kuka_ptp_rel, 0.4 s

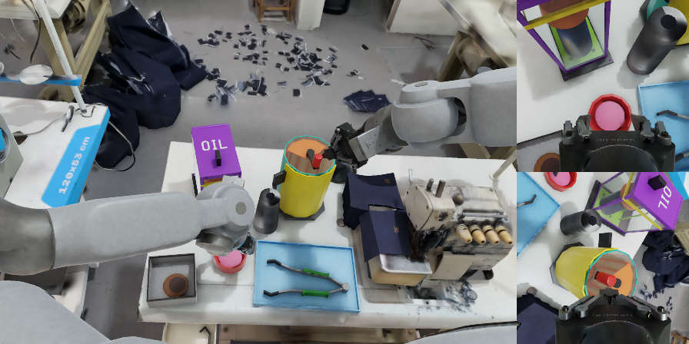R joints 39 63 -98 100 27 -26 -22, 566 -32 218, 46 29 -84, 71 45 55, 0. L joints 1 -35 73 -109 -120 25 -51, 427 174 57, 30 -8 -95, -23 -97 1, 64. Camera 10 200 854, 62 -10 -78, -6 -99 8

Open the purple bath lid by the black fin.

L: PTP_REL {A1 -3.94, A2 2.93, A3 -3.88, A4 -8.46, A5 -1.37, A6 -11.80, A7 -11.62}
L: GRIP(62.9)
